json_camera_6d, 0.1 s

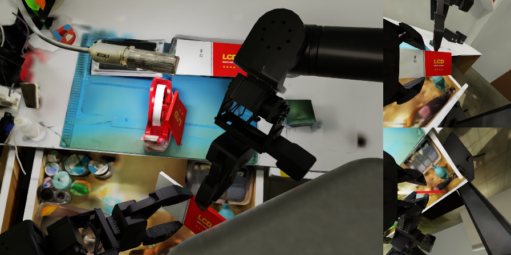R 35 148 753, -27 77 58, -59 34 -73, 37. L -6 171 800, 83 -12 54, -25 79 56, 85. Camera 880, 0 -25 -97
{"right": {"position": [0.035, 0.148, 0.753], "rotation": [0.759, 0.539, -0.365, -0.593, 0.342, -0.729], "gripper": 0.037}, "left": {"position": [-0.006, 0.171, 0.800], "rotation": [0.492, 0.601, -0.630, -0.248, 0.791, 0.560], "gripper": 0.085}}

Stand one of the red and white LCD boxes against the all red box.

{"right": {"position": [0.033, 0.159, 0.761], "rotation": [0.760, 0.534, -0.371, -0.595, 0.342, -0.728], "gripper": 0.031}, "left": {"position": [-0.004, 0.170, 0.799], "rotation": [0.489, 0.603, -0.630, -0.244, 0.788, 0.565], "gripper": 0.073}}
